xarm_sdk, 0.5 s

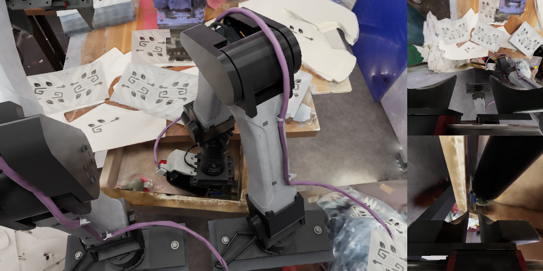R 152 -75 -63, -20 5 -98, 97 -11 -21, 23. L 277 176 371, 48 -1 -88, 0 -100 1, 87. Camera -116 3 699, 48 -5 -87, -10 -99 0
right.set_servo_cartesian([152.0, -75.2, -62.6, -168.0, -1.5, 83.1])
right.set_gripper_position(226)
left.set_servo_cartesian([276.9, 176.4, 371.1, 179.2, -28.8, 0.3])
left.set_gripper_position(850)

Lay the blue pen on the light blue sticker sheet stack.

right.set_servo_cartesian([147.8, -82.6, -82.5, -167.6, 0.7, 82.5])
right.set_gripper_position(232)
